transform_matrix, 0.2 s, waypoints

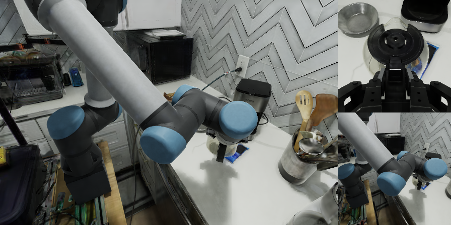R 494 -253 145, 47 45 -76, 70 -72 1, 25. Camera 98 -566 570, 39 73 -56, 89 -46 1
matrix: 0.544 0.695 0.469 0.494 0.532 -0.719 0.448 -0.253 0.649 0.006 -0.761 0.145; gripper: 0.025

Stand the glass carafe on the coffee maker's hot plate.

matrix: 0.596 0.552 0.584 0.548 0.397 -0.834 0.383 -0.256 0.698 0.004 -0.716 0.156; gripper: 0.000
